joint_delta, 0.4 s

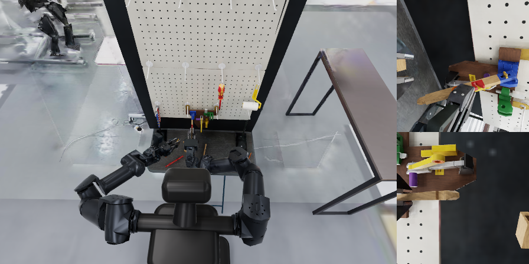R joints -65 -11 118 -73 110 37 75, 581 10 285, 100 -1 1, 1 100 0, 8. L joints -28 48 -55 -97 57 7 -3, 534 105 229, 69 -66 -31, -65 -75 13, 23. Camera -149 -43 1369, 55 1 -83, 3 -100 1

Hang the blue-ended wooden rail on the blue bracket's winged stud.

R566534464617569532472494 L500500500500500500500499
